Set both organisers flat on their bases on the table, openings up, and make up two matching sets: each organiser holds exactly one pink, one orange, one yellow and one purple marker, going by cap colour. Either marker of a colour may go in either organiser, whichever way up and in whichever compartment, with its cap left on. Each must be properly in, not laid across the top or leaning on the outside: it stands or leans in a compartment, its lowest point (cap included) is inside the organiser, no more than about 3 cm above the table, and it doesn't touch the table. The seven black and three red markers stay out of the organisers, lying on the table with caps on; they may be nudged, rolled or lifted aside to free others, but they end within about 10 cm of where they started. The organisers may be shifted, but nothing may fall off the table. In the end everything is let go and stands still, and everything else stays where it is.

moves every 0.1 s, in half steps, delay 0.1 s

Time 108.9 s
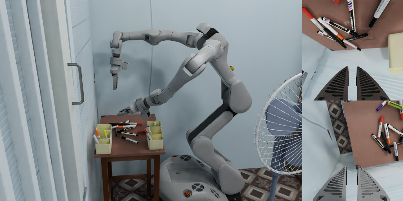C519 R430658768493600495490494401032e506568784 L448672678427552544461522411023e544563596

L535524570490490483500
L540528575490492483500
L545532571488490481500e453512547
L547536567488486479500e450518557
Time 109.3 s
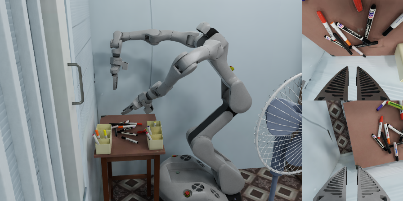C519 R430658768493600495490494401032e506568784 L452675690429562533472519406023e535562605

L547538553490488481500
L543536551488484483500
L537534550486476480500
L537538550486476478500
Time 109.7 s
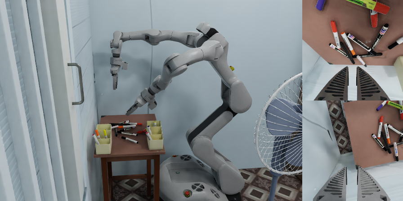C519 R430658768493600495490494401032e506568784 L460682699435574517489514402023e526566617

L532540542486474480500
L518524524491484489500
L516524522493484489500
L513526509489476487500
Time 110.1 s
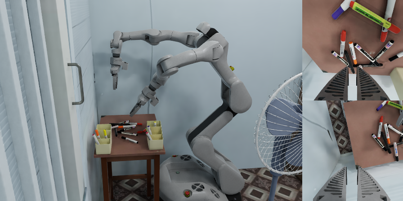C519 R430658768493600495490494401032e506568784 L464687704441581504503508400023e520569631

L511520513493484491500e482492573
L507520511496492496500e488480559
L489508507496494500500
L489508507496494500500
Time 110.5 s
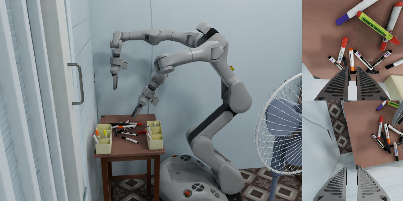C519 R430658768493600495490494401032e506568784 L466692705447584495514503401023e517569642

L498512502
L502514500498496498500e496482536
L500512498498494498500e496474542
L487498505
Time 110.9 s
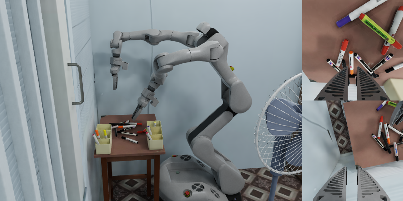C519 R430658768493600495490494401032e506568784 L467695706449586491518501402023e516569648

L492504503498498500500
L496506498e500492520
Le500490516
L494494499
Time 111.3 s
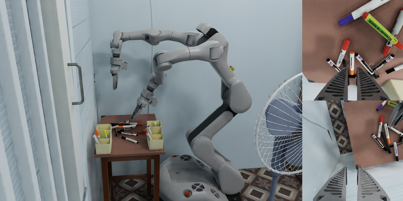C519 R430658768493600495490494401032e506568784 L466696706450586490520500402023e516567652

L494496499
L496498498
L496498496
L498498496
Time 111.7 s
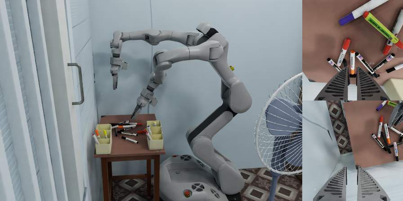C519 R430658768493600495490494401032e506568784 L465696707449586490520500402023e516566653

hold
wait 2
L492524497
L486548497
L488556499
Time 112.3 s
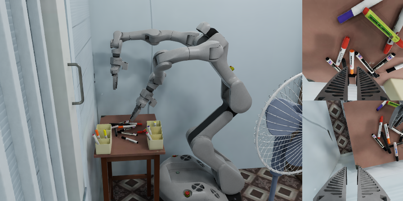C519 R430658768493600495490494401032e506568784 L464698705449585490521500402023e516567653

L494552503e503526530
L498538504e503514528
L495522508
L495512506
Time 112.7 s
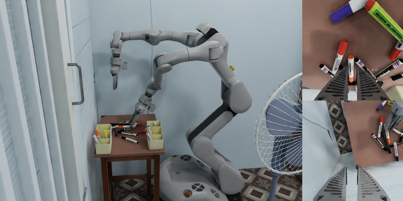C519 R430658768493600495490494401032e506568784 L462707705449585490520500402023e516572657

L502512502
L506508503500500500484
L506506503500500500484
L504502502500500500494
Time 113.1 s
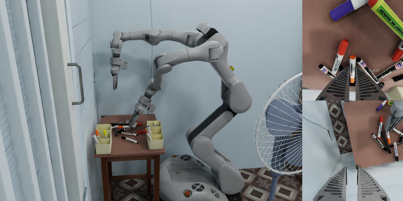C519 R430658768493600495490494401032e506568784 L461708705449585490520500402013e516572658

L504502502498502500495e501492514
L506484499500502498495e498474504
L509464495500500496495
L512432481505498487490
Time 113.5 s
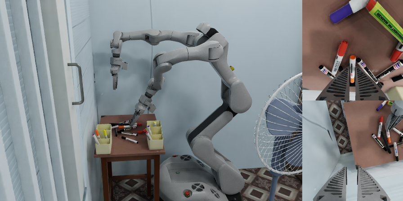C519 R430658768493600495490494401032e506568784 L463706705449586490520500402013e516569657

L520414468509496475490
L526404448511492469504
L532402441512490467500
L541404436512488467500
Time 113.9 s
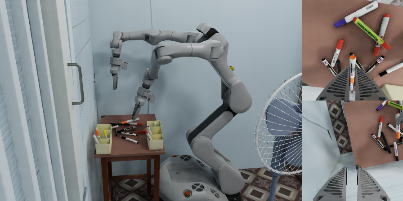C519 R430658768493600495490494401032e506568784 L469691699467594494525502403013e518554643

L545408434513486469490
L549416435513482469490
L551422435513480469504
L551428439515478471500
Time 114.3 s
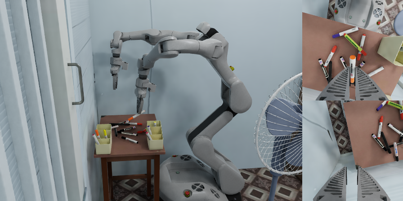C519 R430658768493600495490494401032e506568784 L480675686490600500536503407013e525542625

L551434441515476473500e551462437
L548442443517474476500e552466445
L542442446516474478490
L540448448516474478490
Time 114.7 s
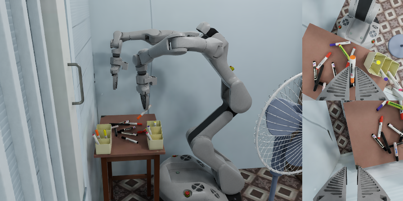C519 R430658768493600495490494401032e506568784 L492663675510599511553504415013e535537612

L540458450518472478504
L537466454518470480500
L535470455518470482500e553496457
L531474457520470484500e550496463
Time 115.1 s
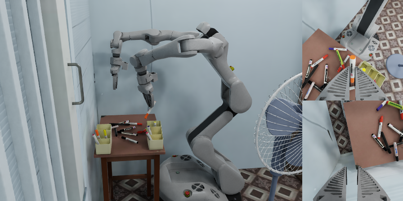C519 R430658768493600495490494401032e506568784 L502656666522594525569503428013e545538601

L516470461522470486490
L514474465523470488490
L518484464524470486504
L518488466524470486500e548520469
